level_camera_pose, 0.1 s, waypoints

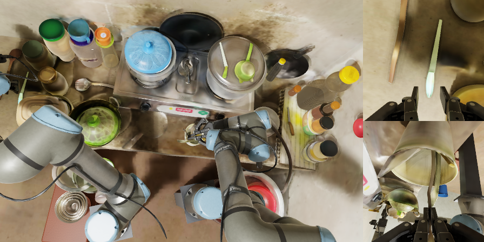R 156 1043 232, -82 56 -13, 24 13 -96, 7. L -631 1126 436, 1 100 0, 100 -1 9, 38. Camera 1203, 11 96 27, 99 -11 0
R539761308418556487524513404007 L342782359501600500600499509038

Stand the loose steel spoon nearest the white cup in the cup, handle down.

R540764309418556487524513404000 L342781359501600500600499509038
